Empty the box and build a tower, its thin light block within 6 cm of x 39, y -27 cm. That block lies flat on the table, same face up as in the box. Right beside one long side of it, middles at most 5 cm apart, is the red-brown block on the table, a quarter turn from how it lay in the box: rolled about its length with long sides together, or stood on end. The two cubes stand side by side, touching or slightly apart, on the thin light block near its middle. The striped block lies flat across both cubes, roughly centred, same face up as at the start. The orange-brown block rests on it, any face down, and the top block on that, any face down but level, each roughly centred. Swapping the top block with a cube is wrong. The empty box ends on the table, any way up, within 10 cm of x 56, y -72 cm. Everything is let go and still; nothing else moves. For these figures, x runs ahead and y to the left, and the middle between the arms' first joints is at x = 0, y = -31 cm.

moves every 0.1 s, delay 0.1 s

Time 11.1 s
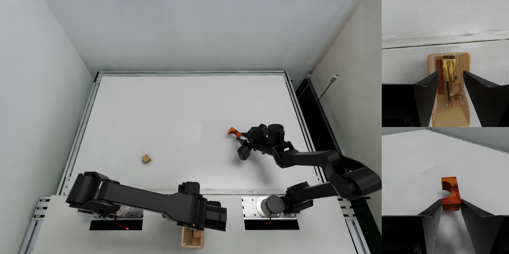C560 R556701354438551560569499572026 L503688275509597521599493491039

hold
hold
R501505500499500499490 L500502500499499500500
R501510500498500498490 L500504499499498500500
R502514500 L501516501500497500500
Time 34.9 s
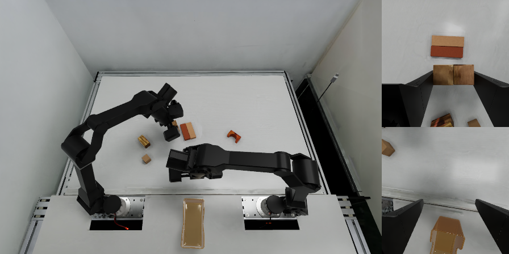C560 R501685300487598515599511510086 L484690361533594512532501405053

R502500428503508495500 L519514510
R502500427503508495500 L508506504
R502504437503506495500 L501500502
R501508447503505496500
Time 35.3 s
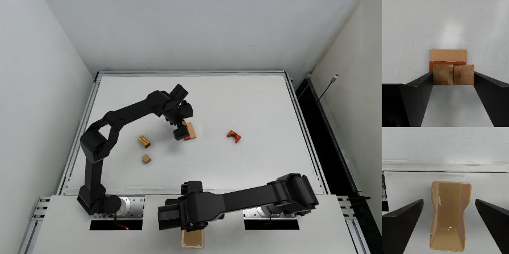C560 R502685271496598521600504500086 L492695364533594511530500404053

R500508469502504497500
R501506486
R500503498
hold
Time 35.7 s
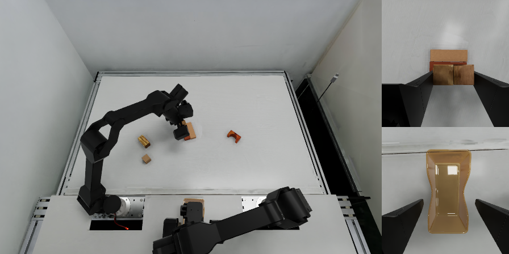C560 R502688260501597524600500496086 L492695364533594511530500405053

hold
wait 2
R500502499 L504503501
R500505501 L508505502
R500518504 L515512505
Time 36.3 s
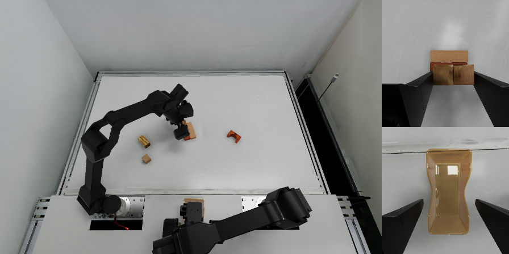C560 R502689260501597524600500496086 L492696365533594511530500405053

R500529506 L522516508
R500533507 L518516507
R500530507 L511513505
R500520505 L505510502
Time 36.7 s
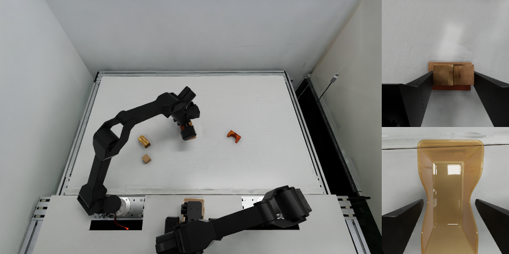C560 R502699263501597524600500496086 L499701367533594511530500405053

R500512503 L502509501
R500505501500500500460 L500505500
R500502500500501500460 L500502500
R501500500500501500460 L500501500500500501518
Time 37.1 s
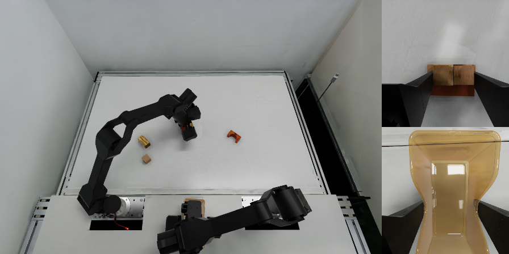C560 R502703264500597524600501496074 L500704368533594511530501405053

R500500500500500500460 L500500500500500501518
R500501500500500499460 L499500500500500500517
R500500500500500500460
R501492500 L498490499
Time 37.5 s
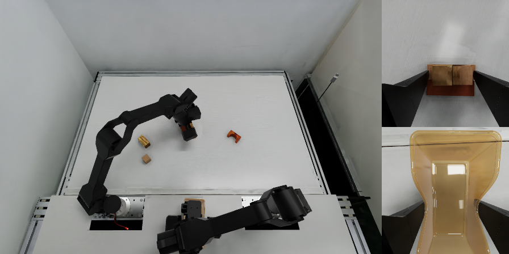C560 R502703264501597524600500495073 L500704367532594511530501405071

R501485500 L498479498
R504477506 L484479494501497500500
R509474512 L470487490501493499500
R521484531500499500490 L449497485501489498516
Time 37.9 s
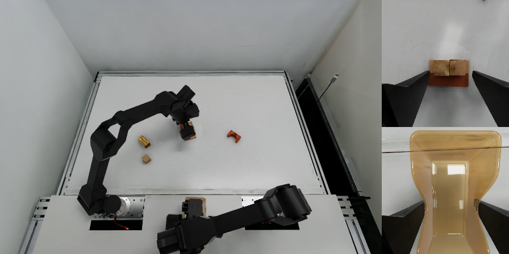C560 R503697265501597524600500495073 L496698366533594512532501405069

R531496546501497500490 L437501480502487497516
R538502557501497499490 L431503478502485497507
R540501559 L431502478503485496500
R541500560500497500490 L430502477503485496491
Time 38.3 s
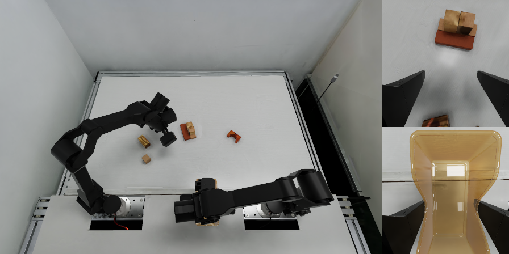C560 R516695284501597524600500498073 L472697358533592521549502413085

R541501560501497500490 L429502477502485496491
R541500560501497500490 L440502480502488496500
R542501561501498500490 L450502483502490496500
R541500561501497500490 L471502490501494498500
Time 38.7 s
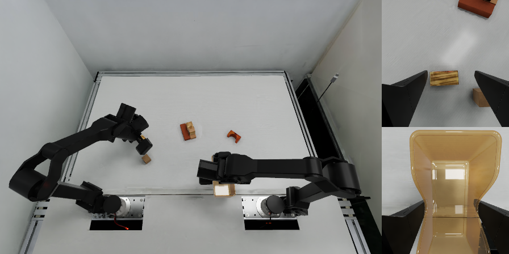C560 R532695308500597524600500501073 L446697350533589530565501424077

R541500560500497499490 L486501496
R542499560500497499490 L497500499
R542498560
R542498561501497500490
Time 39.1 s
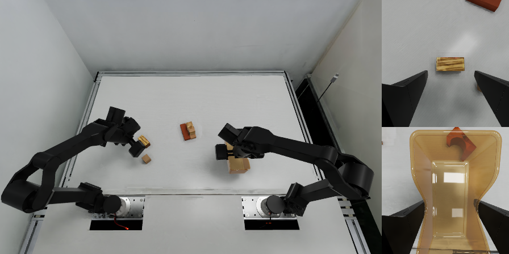C560 R549695332499597524600500505073 L440697348533589532568501427076

R541499561501497500490
R541499561501497500490
R541499560
R542498560501497499490
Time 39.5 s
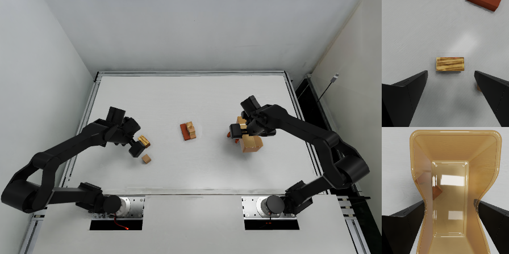C560 R566695356498597524600500509073 L440697348533589532568501427076

R542497561501497499490
R541497561
R541497561501498500490
R541498560500497500490
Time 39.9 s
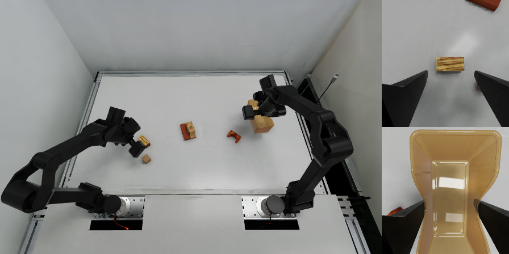C560 R583695380497597525599500511073 L440698348533589532568501427076

R541497561500497499490
R538497555500497500490
R534498549
R520499530
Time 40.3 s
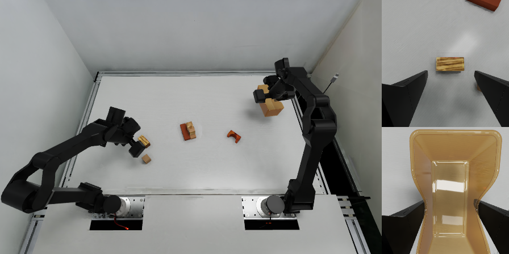C560 R599695403496597524599500515073 L440698348533589532568501427076

R510500515501499499490
R502500505
R501499502
hold
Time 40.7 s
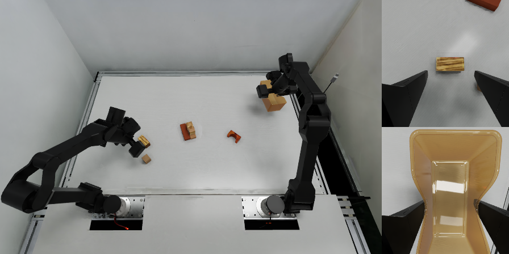C560 R602695409496597524599500516073 L440698348533589532568501427076

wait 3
R500505500 L501502500
R500509500 L501505501
R500518500 L505516505
R501524501 L510526509500500499500
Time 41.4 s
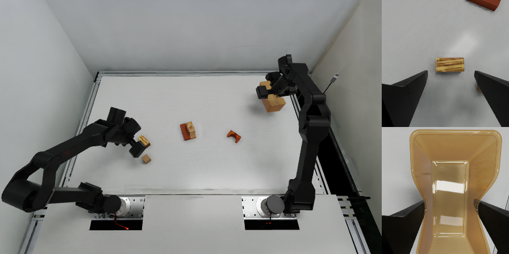C560 R602698409496597524599500516073 L441699348534589532568501426076

R501522501 L510525510
R500516501 L507520507
R500508500 L505511504
R500505500 L502505501
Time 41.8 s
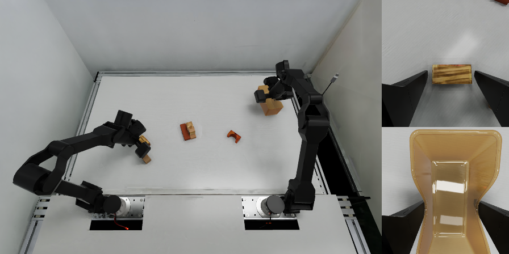C560 R602705409496597524599500516073 L444708351534588532568501426076

R500503500500500500514 L500501500500500500460
R500501500500500501514 L500501500500500500460
R500500500500500500514 L500501500500500500460
L500501500500500500460
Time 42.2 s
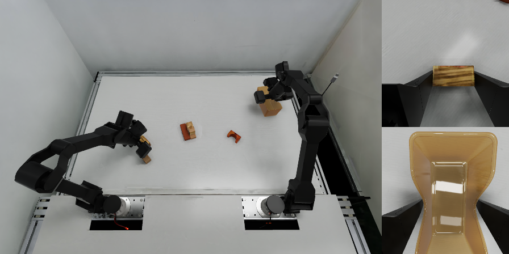C560 R603706409496597524599500516087 L444708352535588532568501426055

R500493500 L500498500500500501460
R500487499 L500495499500500500460
R500471499 L505477501500501500490
R500458498 L510459503500502500490
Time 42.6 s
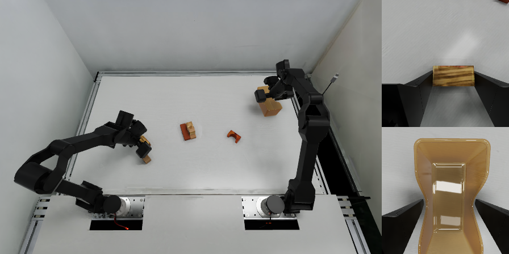C560 R602702409496597524599500516085 L445707352534588532567501426055

R490466488501495501460 L532450509500508500490
R480481479502491503460 L549452514500513501490
R464497464503485504475 L563469518501517500490
R454501454505481505500 L568486519500518500490
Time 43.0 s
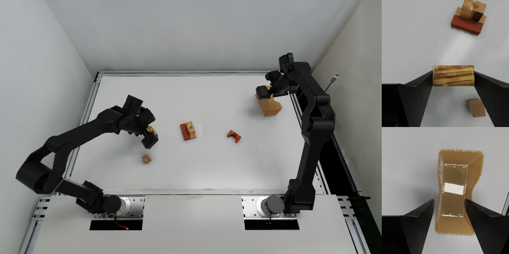C560 R597691403492596525597502524043 L459689356537589527558501418055

R448502448506478505509 L569496519500519500490
R448502447507478505500 L569496518501519499490
R449501446508479505500 L552497514501514499490
R449502446509479505500 L535499510501509499490
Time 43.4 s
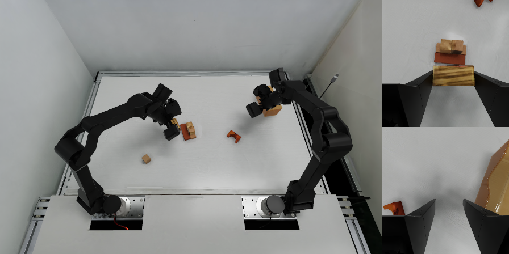C560 R577691383477593529585505552045 L485688363543589517535501406055

R449505448509480505500 L516499505500504499490
R450510449510480505500 L506500502
R462515461508485504500
R473518472506490502500
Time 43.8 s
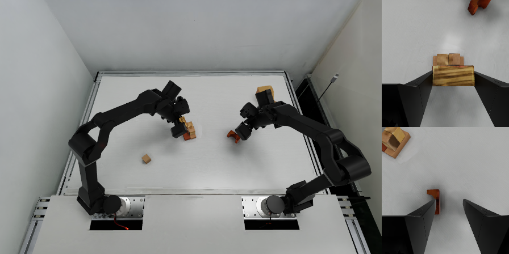C560 R557694362462586533568502574045 L492688364545588514530500405055

R488513487503496501500
R496506495
hold
hold
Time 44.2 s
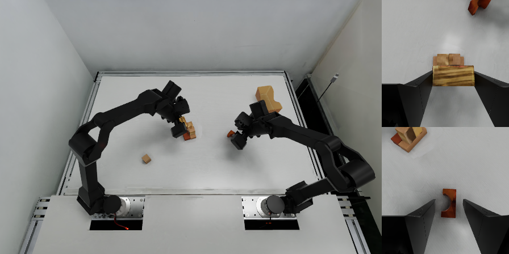C560 R553698357458584534563500578045 L492688364545588514530500405055

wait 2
R499501501500501500500 L503502501
R499502501500503500500 L507505502
R494512505499504500500 L516512506
R491523510499504499500 L523517508500501501490
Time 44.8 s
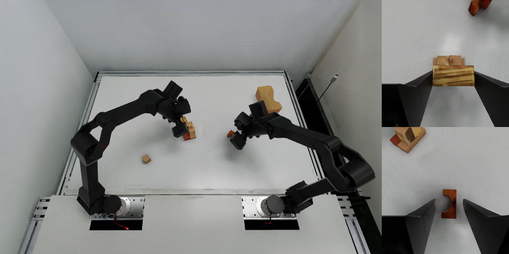C560 R552698358459584535565500576045 L494689365545588514530500404055

R489525510 L519516508
R489521510 L513513505
R493514506 L505511502
R497507504 L502510501
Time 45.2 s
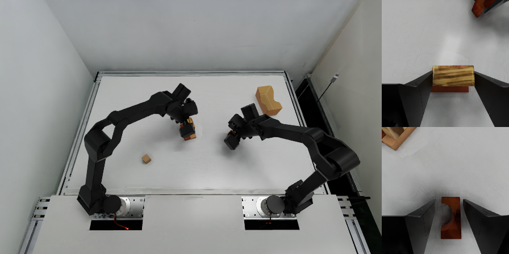C560 R548707361461585535567500575045 L500695368545588514529501404055

R499502502500500501460 L500507500
R500501500500500501460 L500503500
R500500500500500500470 L500501500500500500521
R500501500500500500475 L500500500500500500521
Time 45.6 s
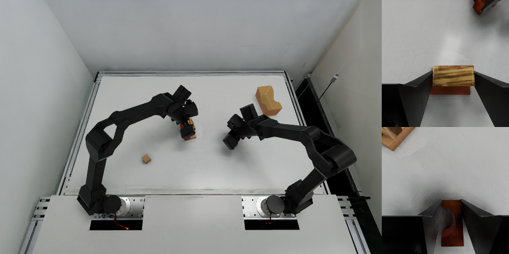C560 R547708362460584536567500575025 L501697368545588514529501404055

R500499500500500500475 L500500500500500500520
R501499500500500500475
R498482500 L499490499
R496467500500501500490 L499480499
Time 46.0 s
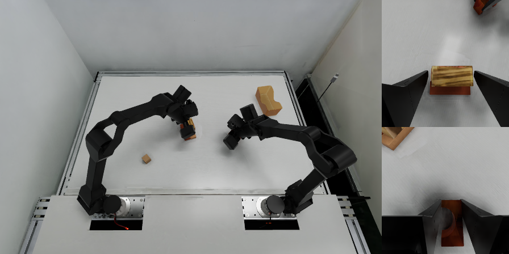C560 R548707362460585535567500575025 L501697368544588514529501404074

R484450501500505500490 L488481490500498500500
R473444501499510499490 L477486482500495500500
R458448502499515500490 L460496469499491501470
R451456502499517500490 L449500462499488501470
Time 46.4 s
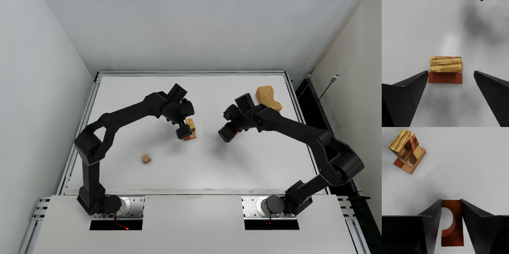C560 R539689362464585538573500568025 L494690362544588516533500406068

R446475502500518500490 L442504457499486501483
R445489503500519500490 L442504456499486500505
R446498503500519501490 L442503456500486500500
R446497503501519502490 L442504456500486500500
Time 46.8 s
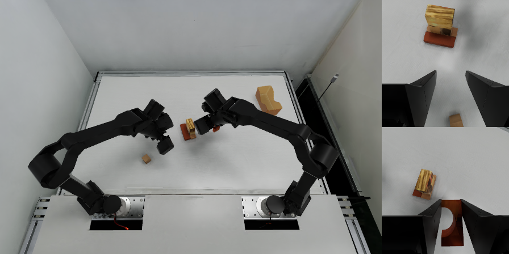C560 R518680364475586546588500548025 L472690345540589523550500413046

R457497503501515502490 L444510457500487500500
R467498502501512501490 L445517459500487499500
R483499502501506500490 L460519469500491499500
R493500501 L473520480500494500500
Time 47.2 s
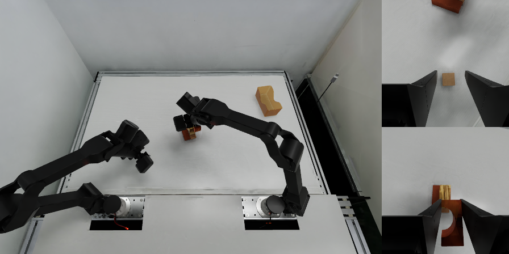C560 R502680365484585551595500530025 L450694329535589530564500424045

L488511491501497500500
L496505497
hold
hold
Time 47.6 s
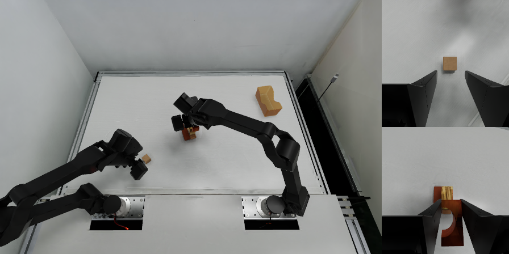C560 R501680365485584551596500529025 L445698325534588532567501426045

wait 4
R499503503 L501502501
R498505507 L502504502
R494511516 L506515506
R490515524 L510525510500501499500
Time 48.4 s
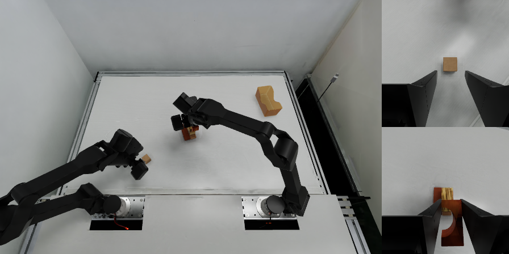C560 R500681367485585551596500529025 L446699326534588532567501426045

R492515521 L511524509
R494513514 L508519508
R497510506 L505511504
R499509503 L502505502
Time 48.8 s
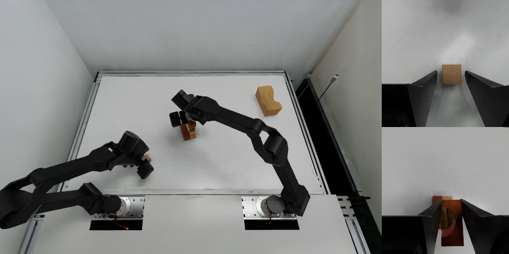C560 R498687374485585551596500529025 L450708329535588532567500425045

R500506500 L501501501500500500460
R500502500 L500500501500500500460
R500501500500500500521 L500499500500500500470
R500500500500500500521 L500499500500500500476
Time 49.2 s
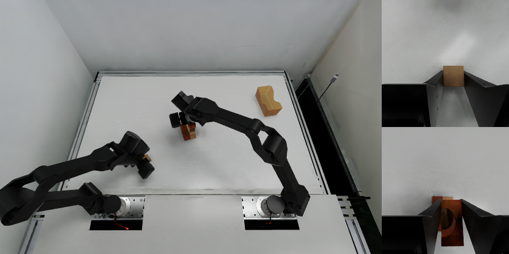C560 R497689374485585551596500529025 L450709329535588532567500425025

R500500500500500500520 L500498500500500500476
L500495501500500500476
R500491500 L504477503
R501482499 L508460506500502500490
